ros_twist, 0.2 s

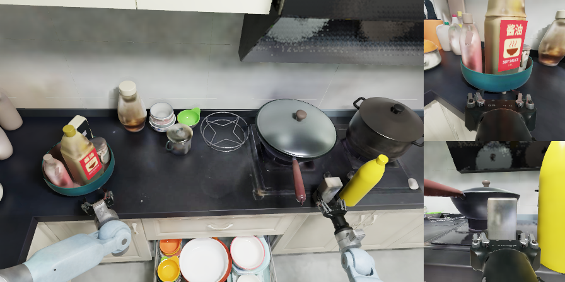R 579 -577 66, 100 8 0, 8 -100 0, 64. L 587 350 56, 77 46 -44, 51 -86 0, 68. Camera 1 2 1070, 64 -10 -76, -6 -100 7

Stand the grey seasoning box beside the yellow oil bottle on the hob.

right_twist: {linear: {x: 0.003, y: -0.001, z: -0.002}, angular: {x: 0.00, y: 0.00, z: 0.00}}
right_gripper: {position: 0.022}
left_twist: {linear: {x: 0.000, y: 0.000, z: 0.000}, angular: {x: 0.00, y: 0.00, z: 0.00}}
left_gripper: {position: 0.068}
